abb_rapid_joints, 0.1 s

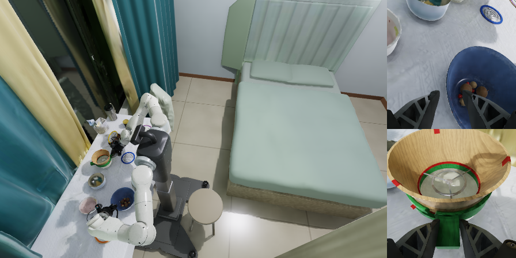R joints -4 -30 -34 -116 86 6 -24, 430 -112 72, 60 42 -68, 58 -82 0, 24. L joints -16 22 39 -114 -47 28 -54, 256 295 105, 20 -64 -74, -73 -61 33, 29. Camera -374 658 1519, 10 -62 -78, -99 -16 0
T_ROB_R: MoveAbsJ [-4.1,-30.3,-34.5,-115.6,86.0,6.1,-24.1], vmax, fine, tool0;
T_ROB_R: g_MoveTo 23.9;
T_ROB_L: MoveAbsJ [-16.2,21.8,39.4,-113.9,-47.1,27.6,-53.5], vmax, fine, tool0;
T_ROB_L: g_MoveTo 28.9;

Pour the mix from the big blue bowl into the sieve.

T_ROB_R: MoveAbsJ [-2.3,-29.9,-33.9,-117.2,86.6,8.2,-23.5], vmax, fine, tool0;
T_ROB_R: g_MoveTo 0.1;
T_ROB_L: g_MoveTo 29.6;
